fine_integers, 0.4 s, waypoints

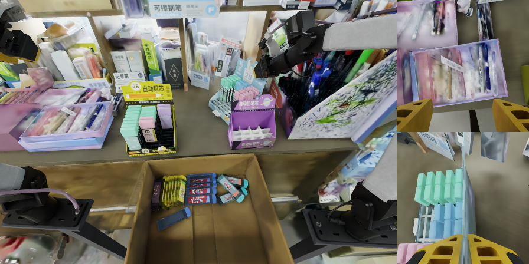R 467 -209 169, 53 51 -68, 54 -82 -19, 3. L 270 448 308, 48 1 -88, 1 -100 -1, 51. Camera -149 -28 492, 69 5 -72, 5 -100 -2
46722,-20866,16862,-24844,-6390,-9801,255,27048,44762,30798,-30303,-98,-7800,5120

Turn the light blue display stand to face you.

44251,-13336,17755,-24113,-7695,-9118,96,27049,44760,30802,-30309,-94,-7794,5228
